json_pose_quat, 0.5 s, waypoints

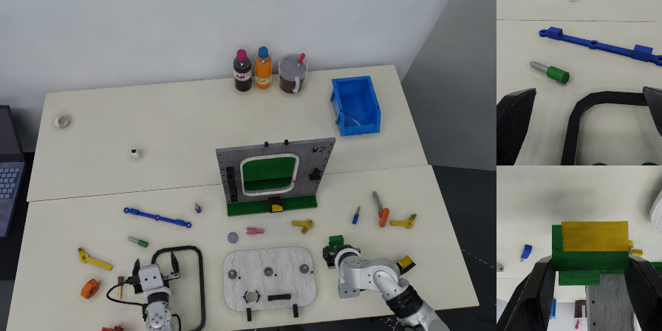R 288 -198 65, 50 1 -86, -4 100 -1, 48. L 310 268 40, 93 16 -33, 16 -99 -5, 83. Camera 79 22 1017, 44 -2 -90, -8 -100 -2
{"right": {"position": [0.288, -0.198, 0.065], "rotation": [0.261, -0.019, 0.965, 0.001], "gripper": 0.048}, "left": {"position": [0.310, 0.268, 0.040], "rotation": [0.065, -0.814, -0.050, -0.575], "gripper": 0.083}}

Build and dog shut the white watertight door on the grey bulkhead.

{"right": {"position": [0.325, -0.166, 0.125], "rotation": [0.273, 0.127, 0.915, 0.270], "gripper": 0.034}}
